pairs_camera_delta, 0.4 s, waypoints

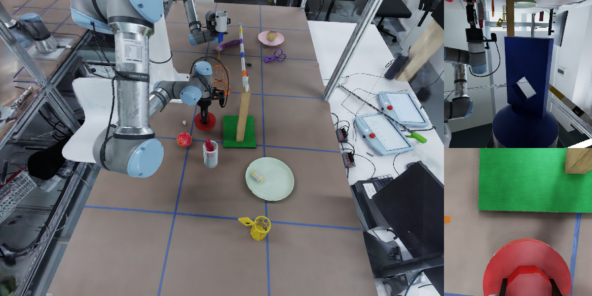R -90 -156 1222, -1 57 82, 1 82 -57, 53. L -3 -704 1306, 24 56 -79, 97 -19 16, 65. Camera 996, 2 -57 -82

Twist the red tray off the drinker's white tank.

R: position x=-5 y=+38 z=+35 rotation rx=+0.1 ry=+0.2 rz=+0.2 grip=-40 | L: position x=+0 y=+0 z=+0 rotation rx=+0.0 ry=+0.2 rz=+0.0 grip=-40
